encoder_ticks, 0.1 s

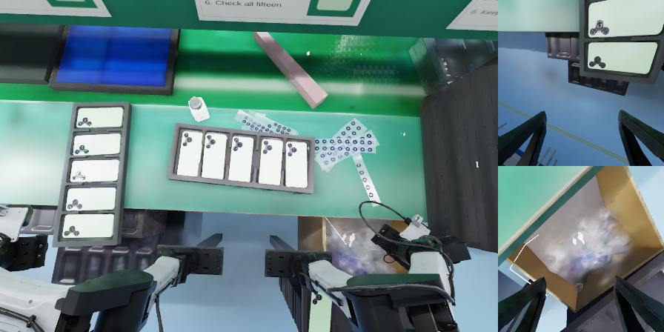R joints -76 94 45 -29 0 -36, 75 -459 11, 6 -21 -98, -64 -76 12, 76. L joints 81 87 84 -64 -3 77, 49 515 216, 1 39 -92, 7 -92 -39, 82. Camera 149 -7 780, 20 0 -98, 4 -100 0
1187,3117,2564,1720,2044,1637,76,2965,3040,3007,1315,2013,2928,82

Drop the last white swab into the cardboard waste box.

1189,3115,2566,1716,2041,1638,76,2965,3040,3007,1315,2013,2928,82
